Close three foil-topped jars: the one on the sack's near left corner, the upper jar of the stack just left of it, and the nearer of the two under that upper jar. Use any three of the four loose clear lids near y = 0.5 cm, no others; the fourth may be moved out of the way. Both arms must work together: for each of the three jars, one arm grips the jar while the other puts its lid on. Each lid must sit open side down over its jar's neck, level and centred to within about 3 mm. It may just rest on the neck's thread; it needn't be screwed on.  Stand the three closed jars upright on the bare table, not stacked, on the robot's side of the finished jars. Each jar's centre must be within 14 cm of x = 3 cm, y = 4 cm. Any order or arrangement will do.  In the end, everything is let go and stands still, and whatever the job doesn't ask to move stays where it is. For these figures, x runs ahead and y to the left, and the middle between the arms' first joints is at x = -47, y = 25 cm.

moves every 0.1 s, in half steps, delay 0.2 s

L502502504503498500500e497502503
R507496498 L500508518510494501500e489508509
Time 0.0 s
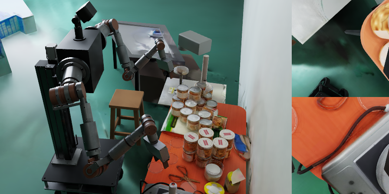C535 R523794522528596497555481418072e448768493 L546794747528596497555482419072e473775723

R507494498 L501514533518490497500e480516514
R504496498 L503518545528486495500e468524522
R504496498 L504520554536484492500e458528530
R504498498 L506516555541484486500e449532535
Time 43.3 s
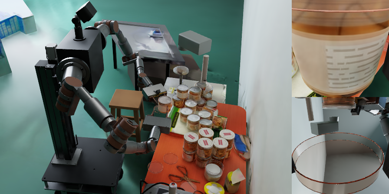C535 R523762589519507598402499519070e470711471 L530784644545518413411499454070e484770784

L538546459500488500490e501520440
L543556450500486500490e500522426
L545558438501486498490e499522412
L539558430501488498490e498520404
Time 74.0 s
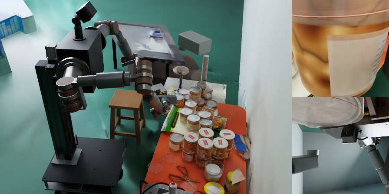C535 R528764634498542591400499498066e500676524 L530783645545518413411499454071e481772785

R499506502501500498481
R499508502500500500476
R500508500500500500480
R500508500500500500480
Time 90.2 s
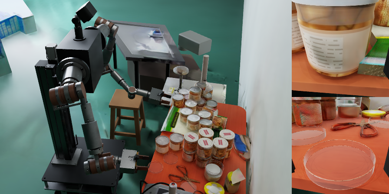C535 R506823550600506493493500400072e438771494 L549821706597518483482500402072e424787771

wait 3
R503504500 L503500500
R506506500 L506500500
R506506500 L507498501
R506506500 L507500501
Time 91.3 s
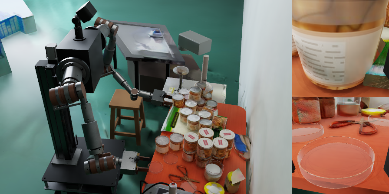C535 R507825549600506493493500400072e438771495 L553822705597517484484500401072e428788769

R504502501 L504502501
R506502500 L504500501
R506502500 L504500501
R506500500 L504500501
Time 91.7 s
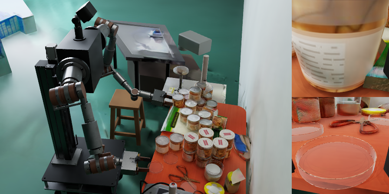C535 R508825549600506493493500400072e438771495 L553822705597517484484500401072e429788768

R506500500 L506500500
R503502500 L506500500
R503502500 L503500500
R506500500 L504500501
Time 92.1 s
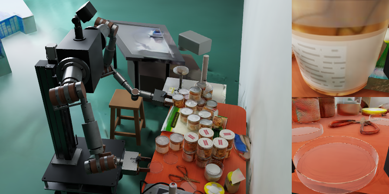C535 R509826549600506493493500400072e438771495 L554822705597517484484500401072e429788768

R506500500 L506500500
R506502500 L506500500
hold
hold
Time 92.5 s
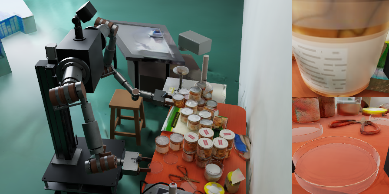C535 R510826549600506493493500400072e439771495 L555822705597517484484500401072e430788768

hold
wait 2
L500500500500500500485
R502500501 L500500500502500501485
R504500501 L500500500502500501488
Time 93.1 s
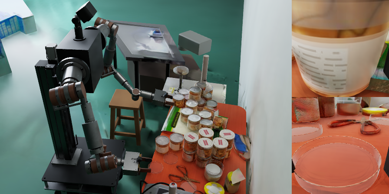C535 R510826549600506493493500400072e439771495 L555822705597517484484500401071e430788768

R506500502 L500500503500500500488
R504500501 L500500500500500500488
R503500500500500500492
R504500498500500500492
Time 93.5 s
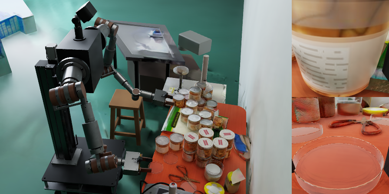C535 R511826549600506493493500400072e439771496 L555822705597517484484500401070e430788768

R504500498
hold
hold
hold
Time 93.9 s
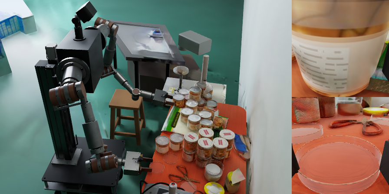C535 R512826549600506493493500400065e439771496 L555822705597517484484500401070e430788768

hold
R502500501500500500508 L496492502
R500500500500500500508 L493482502
L493484502
L494484500
L494484500
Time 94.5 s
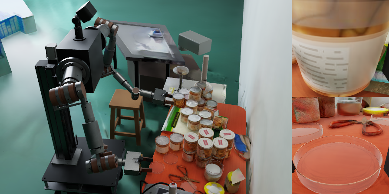C535 R512826549600506493493500400072e439771496 L555820706597518485484501401070e428788767

L494486500
L494488500
L497490500
L497492500
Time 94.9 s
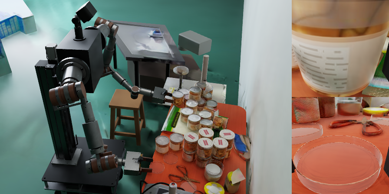C535 R512826549600506493493500400072e439771496 L554817706597518485485501401070e426788767

L497494500
R500500503500510500500
R500498506500520500500
R499500510501518498500
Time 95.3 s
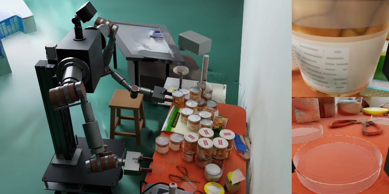C535 R512826549599506492492500400072e439772497 L553816706597518485484500401070e425788767

R499500507500518500500
R498500506500518500500
R499500507500516500500
R500502506502512501500
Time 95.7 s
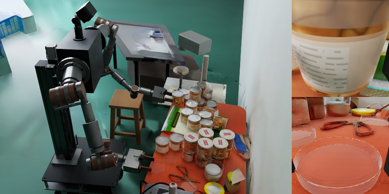C535 R512826550597505478478500403072e438776504 L553816706597518485484500401070e425788767

R503500503
R503500500
R504500498
R506500500
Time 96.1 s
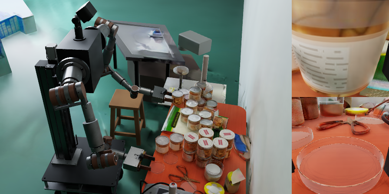C535 R513826551595506471471501404072e438778509 L553816706597518485484500401070e425788767

R506500500500502500500
R504500498
R503500500
R503500500500500500492
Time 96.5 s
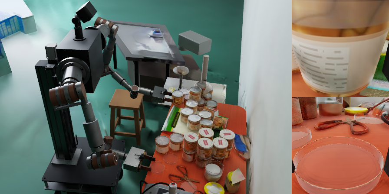C535 R513826550595506470470500405072e438778509 L553816706597518485484500401070e425788767

R504500498500500500492
R504500498500500500494
R503500500498500499494
R500500500498500499494
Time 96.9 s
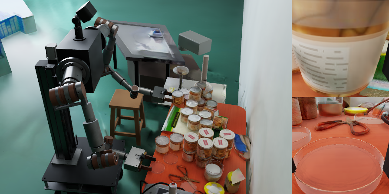C535 R514826550595506470470500405070e438778509 L553816706597518485484500401070e425788767

R500500500500500500504
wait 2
R497490500500500500508
R493478502
R493472502
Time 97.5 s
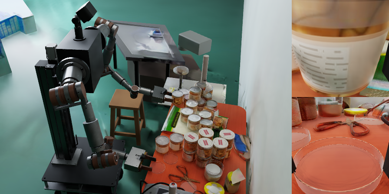C535 R514826550595505470470500405070e438778509 L553816706597518485484500401070e425788767

R493472502
R493476502
R497488500
hold
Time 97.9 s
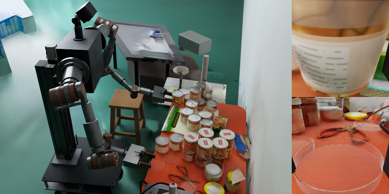C535 R513820551595506470470501405070e439777507 L553816706597518485484500401070e425788767

hold
hold
R498484511491494495500e501498498
R493448539473476482500e503494490
R482424558462464470500e503492481
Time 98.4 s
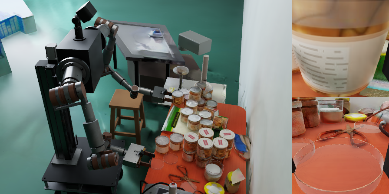C535 R512819551595505470470499404070e439777506 L553816706597518485484500401070e425788767

R477440549471472475500e502492486
R487478521489490491500e501498496
R497496503
hold
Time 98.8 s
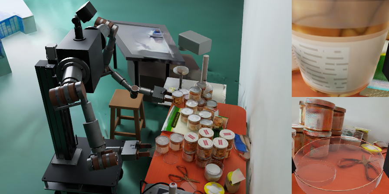C535 R509807561598485490488483402070e439775504 L553816706597518485484500401070e425788767

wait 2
R508492509497496497500e506498500
R526470531486488488500e523492501
R546438560473480477500e543484502
R559410591461472466500e561476505
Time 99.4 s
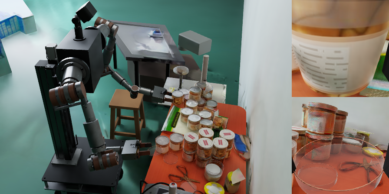C535 R510805563598482493490481402070e441774504 L553816706597518485484500401070e425788767

R561390613448466453500e577464505
R550376630437466441500e590452506
R532376638428468430500e594442507
R514386641422470419500e595428506
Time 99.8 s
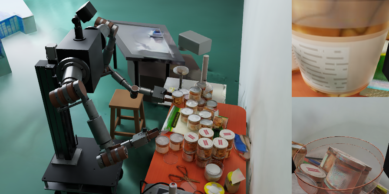C535 R522785584587458525500449414070e454768505 L553816706597518485484500401070e425788767

R499408633418476408500e597418507
R489436617419482401500e590410509
R489464599421486395500e581404507
R500490574425490394500e571400506
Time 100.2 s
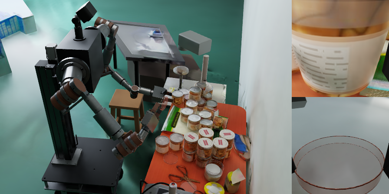C535 R523764614544446572468416456070e474753506 L553816706597518485484500401070e425788767

R514510549433494397500e560402504
R532518525440496401500e550404503
R542518507448496413500e537414503
R545516497459496428500e526428501
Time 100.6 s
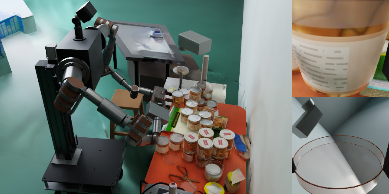C535 R523764629505476597413451492070e489733507 L553816706597518485484500401070e425788767

R542510491470496446500e517448502
R526504494484498470500e508468499
R511500496494500489500e504488498
hold
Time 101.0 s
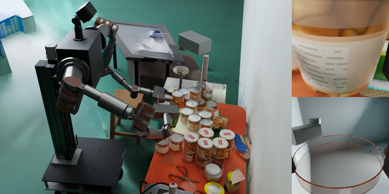C535 R532768628498504600400496498070e494720507 L553816706597518485484500401070e425788767

hold
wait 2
L500492487500504500490e506500505
L496472452500518500490e523500522
L485450410500536500490e539496541
